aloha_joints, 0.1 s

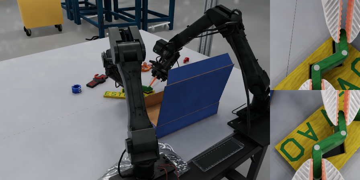R joints 18 126 84 -32 -46 -68, 393 -43 49, -4 74 -67, 100 4 -2, 9. L joints -16 129 88 -27 44 59, 419 22 46, 3 -74 -68, -100 -5 1, 9. Camera -404 589 625, 71 -48 -51, -56 -83 0
[-0.273, 2.255, 1.532, -0.465, 0.773, 1.029, 0.10, 0.316, 2.204, 1.460, -0.553, -0.801, -1.190, 0.10]

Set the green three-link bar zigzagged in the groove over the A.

[-0.277, 2.254, 1.552, -0.465, 0.777, 1.025, 0.04, 0.313, 2.184, 1.447, -0.538, -0.801, -1.191, 0.03]
